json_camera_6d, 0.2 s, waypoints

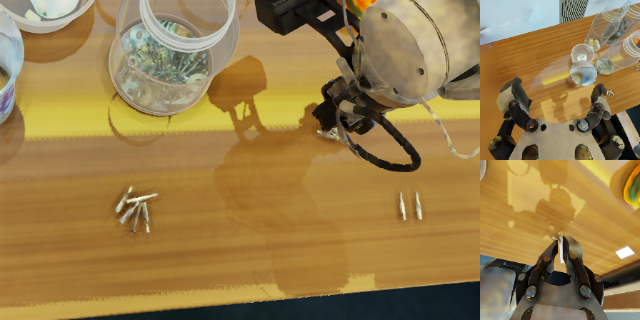R 96 -45 891, -22 21 95, 81 -51 30, 8. L -289 -78 612, 7 -65 76, 95 26 14, 120. Camera 847, 22 -22 -95
{"right": {"position": [0.096, -0.045, 0.891], "rotation": [-0.546, -0.836, 0.056, 0.808, -0.508, 0.298], "gripper": 0.008}, "left": {"position": [-0.289, -0.078, 0.612], "rotation": [0.290, -0.716, -0.634, 0.955, 0.262, 0.141], "gripper": 0.120}}

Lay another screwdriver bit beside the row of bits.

{"right": {"position": [0.092, -0.043, 0.904], "rotation": [-0.542, -0.838, 0.065, 0.811, -0.502, 0.300], "gripper": 0.009}, "left": {"position": [-0.289, -0.078, 0.612], "rotation": [0.290, -0.716, -0.634, 0.955, 0.262, 0.141], "gripper": 0.120}}
